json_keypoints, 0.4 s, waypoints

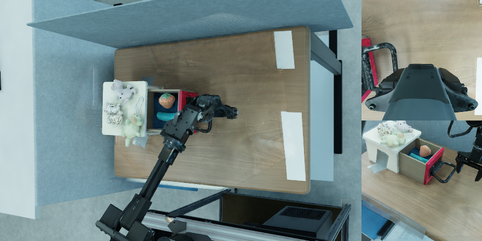R 376 -112 74, 1 2 -100, 1 -100 -2, 49. Camera 380 -479 913, -3 50 -87, 5 -86 -50
{"arm": {"points": [373.9, -113.7, 194.1, 375.2, -77.5, 74.7, 375.9, -146.0, 73.6]}}

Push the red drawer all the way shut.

{"arm": {"points": [371.8, -79.1, 163.6, 371.8, -43.5, 44.0, 372.7, -111.7, 43.2]}}
